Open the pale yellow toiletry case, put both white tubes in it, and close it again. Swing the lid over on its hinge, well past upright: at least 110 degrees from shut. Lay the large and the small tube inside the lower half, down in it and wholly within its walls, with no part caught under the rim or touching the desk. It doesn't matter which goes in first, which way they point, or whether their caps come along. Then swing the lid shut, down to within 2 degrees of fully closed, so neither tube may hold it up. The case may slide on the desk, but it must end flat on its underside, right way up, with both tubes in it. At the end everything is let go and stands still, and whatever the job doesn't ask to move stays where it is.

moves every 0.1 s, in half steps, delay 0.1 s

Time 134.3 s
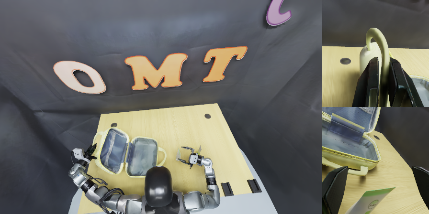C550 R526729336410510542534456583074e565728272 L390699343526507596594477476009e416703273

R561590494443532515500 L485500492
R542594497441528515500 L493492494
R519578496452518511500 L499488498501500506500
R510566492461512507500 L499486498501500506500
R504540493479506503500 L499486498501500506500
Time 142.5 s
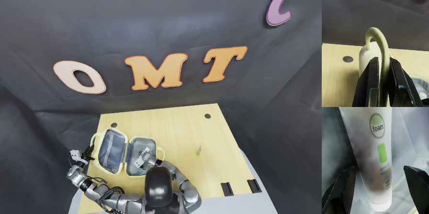C550 R455765347469587537434452558054e507712304 L387699342525507597594475478009e416701275

hold
R500490500
R500480500500498502500
R501458494496494509500
R503442488492494517500
R508436475478500532500
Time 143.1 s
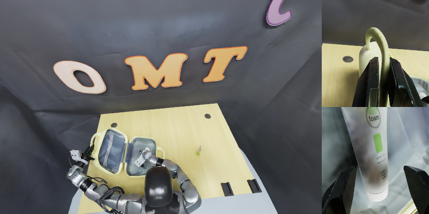C550 R457761348467587537434451557054e511712306 L387699342525508597594475478009e416701275

R510440465465506545500
R516444469456512557500
R516444475457516562500
R524442485458520564505
R527438492462522565505
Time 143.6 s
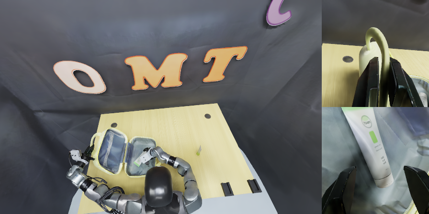C550 R463752344443580519456450575055e529717309 L387699342525508597594475478009e416701275

R539438499468524566505
R548436499471526569500
R562442498476530568500
R573444497478532569500
R592452495483536564506
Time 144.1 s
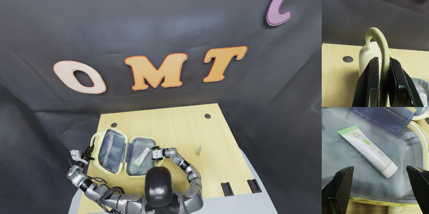C550 R476745342416552518496461592061e544727298 L387699342525508597594475478009e416701275

R606458494487542563506
R621470492494546552506
R631476494498548543500
R635486493500550533500
R638492489502552527500
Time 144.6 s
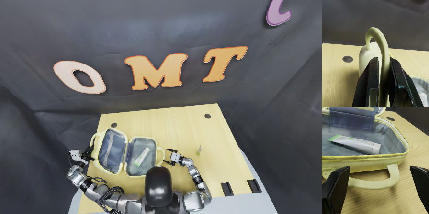C550 R501744340413523544540479589069e556735275 L387699342525508597594475478009e416701275

R639500487501556521505
R641504486502558517505
R641510486501562515506
R647518485499566514500
R648522492499570514500
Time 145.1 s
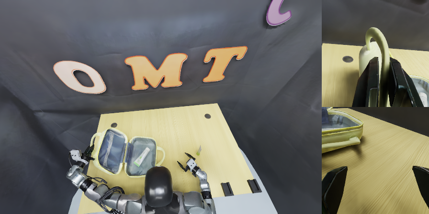C550 R531748337438515577576489564076e557734256 L387699342525508597594475478009e416701275

R649524496499572512500
R640526500501570513500
R631528502501566513500e469516501
R599524499502552511500
R575520495499538506500
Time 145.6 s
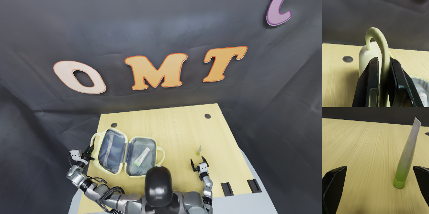C550 R558754339482510598598499519077e551736251 L387699342525508597594475478009e416701275

R543512492498520501500
R525504491498510500500
R514500491
R511500490
R511500490
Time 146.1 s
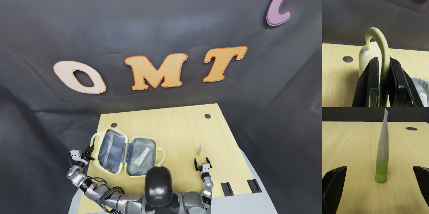C550 R565756339493510599600501507077e549737252 L387699342525508597594475478009e416701275

R509500490
R508498494
R505498495
hold
hold
hold
